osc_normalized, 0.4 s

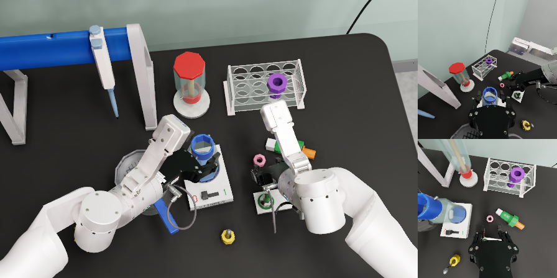R 510 -175 63, 55 13 -83, 23 -97 0, 38. L 531 -41 146, 59 -66 -46, -74 -67 0, 58. Camera 179 -19 1007, 39 -4 -92, -11 -99 0

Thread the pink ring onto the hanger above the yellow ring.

[0.139, 0.029, -0.058, 0.094, -0.394, 0.018, -0.07, 0.065, 0.389, 0.224, -0.056, -0.122, 0.398, -0.63]
